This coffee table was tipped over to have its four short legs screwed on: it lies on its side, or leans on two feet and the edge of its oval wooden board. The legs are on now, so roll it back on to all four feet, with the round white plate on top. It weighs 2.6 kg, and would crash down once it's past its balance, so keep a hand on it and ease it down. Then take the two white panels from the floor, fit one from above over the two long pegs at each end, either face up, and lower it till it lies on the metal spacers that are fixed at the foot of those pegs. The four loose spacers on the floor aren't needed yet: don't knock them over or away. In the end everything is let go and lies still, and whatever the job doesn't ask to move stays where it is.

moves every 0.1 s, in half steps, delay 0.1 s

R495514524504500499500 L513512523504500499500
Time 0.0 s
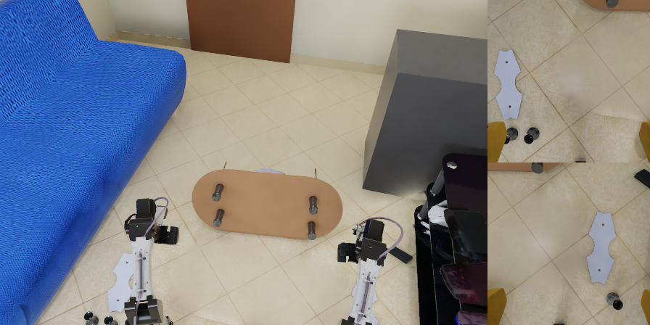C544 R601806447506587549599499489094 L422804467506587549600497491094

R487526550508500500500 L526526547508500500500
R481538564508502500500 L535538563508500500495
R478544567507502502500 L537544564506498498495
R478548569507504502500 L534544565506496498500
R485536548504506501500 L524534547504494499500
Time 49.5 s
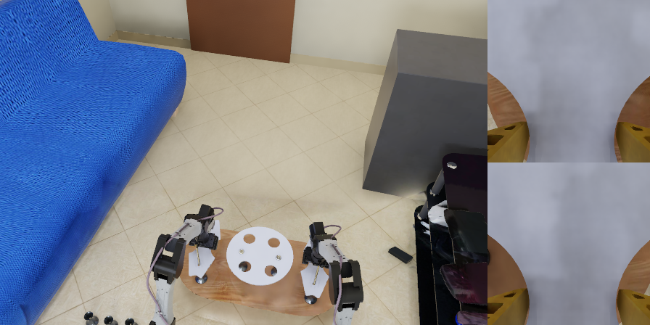C544 R576870477505596527598501479061 L456872501505597524598499482061

R504540486 L498528492
R502534487496500499490 L498528492
R504528491 L500530494
R504530491 L500532492
R504530491498500499490 L498530492496500499490
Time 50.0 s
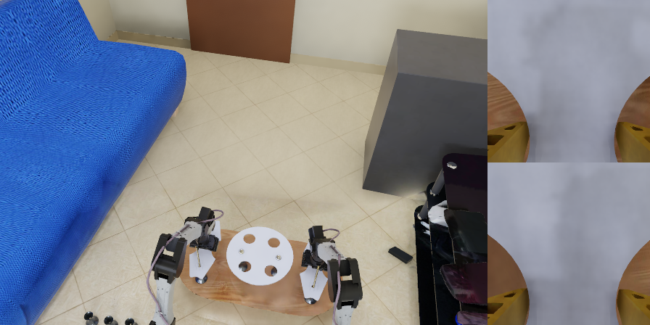C544 R576876477505596526598501479061 L456876502505597525598499482061

R504530491 L498528494
R504528491 L500526494
R504526493 L498526494
R504520493 L498520494
R504514493 L498516494
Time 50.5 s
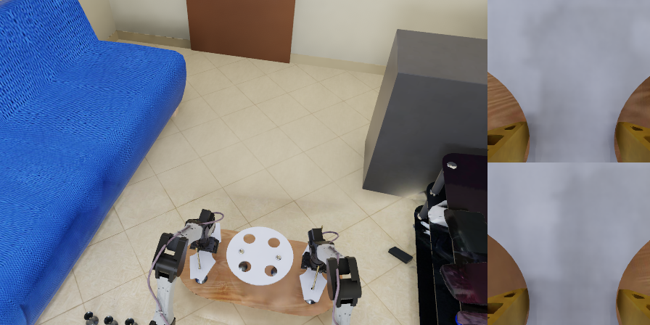C544 R576880477505596526598501479061 L456879502505597524598499482061

R504510493 L498512494
R504508493 L500512494
R504508493 L498512494
R504506493 L498510494
R504506493 L498510494
R504506493 L500510494
R504506493 L498510494
R504506493 L498510494
R504506493 L498510494
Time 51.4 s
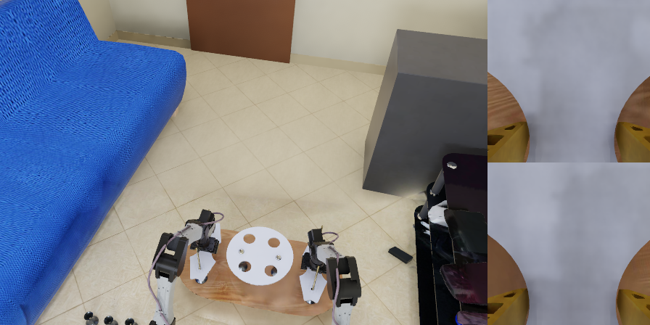C544 R576881477505596526598500479061 L456880502505597524598499482061

R504504493 L498510494
R503502495 L498510494
L498510494
L499508496
L499504496
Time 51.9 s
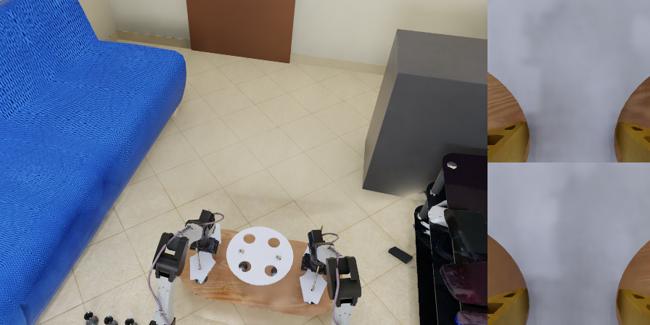C544 R576881476505597525598500479061 L456881502505597524598499482061

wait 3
R501502504 L501504498
R502504506 L503506497
R501508504 L503510497498498501490
R500512500 L503512497
R501514496496498499490 L501514496
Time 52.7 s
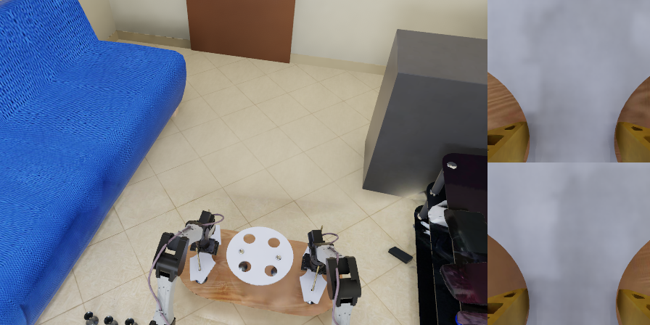C544 R576882477505596527598500479061 L456882501505597523599499483061

R500516494494498500490 L501512496498498501490
R501514496496498499525 L501510496496500501524
R501510498496498499525 L500510494496500501524
R501510496496498499516 L501508496496500501517
R501508498 L501504496
